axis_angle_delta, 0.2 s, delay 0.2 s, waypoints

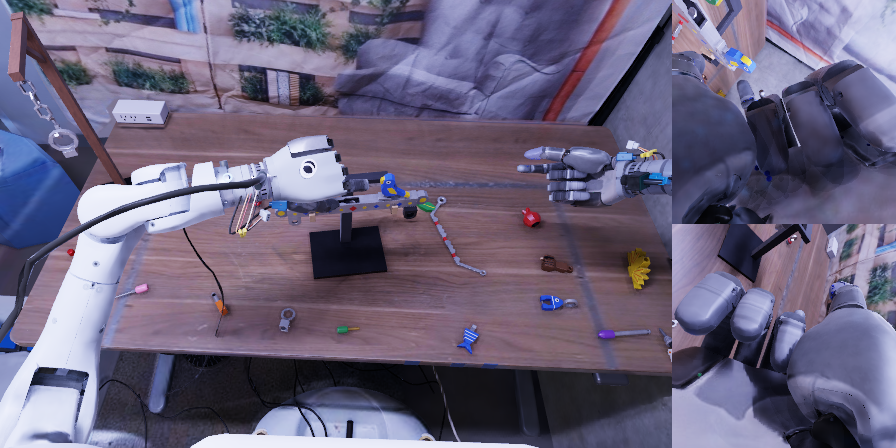R 590 -300 309, 12 99 -8, -26 10 96, 39, tips -52 -140 241, -48 -186 240, -19 -135 143, 4 -133 146, 21 -137 140. L 488 23 324, 66 -23 -71, 32 -77 55, 37, tips -82 143 217, -83 190 217, -35 141 113, -14 141 110, 7 145 107. Camera 30 10 881, 58 4 -81, 6 -100 0

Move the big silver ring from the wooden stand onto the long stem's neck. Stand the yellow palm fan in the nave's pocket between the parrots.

right position: -0.8 -4.5 -1.5; rotation: -0.93 0.26 -0.26 7.4; gripper: 4.0; thumb: 0.1 -0.1 0.0; index: 0.0 0.1 0.0; ring: 0.0 0.0 0.0
left position: -1.1 3.1 1.4; rotation: -0.73 0.67 0.13 12.3; gripper: 4.0; thumb: 0.0 0.0 0.0; index: 0.0 -0.1 0.0; little: 0.0 0.0 0.0
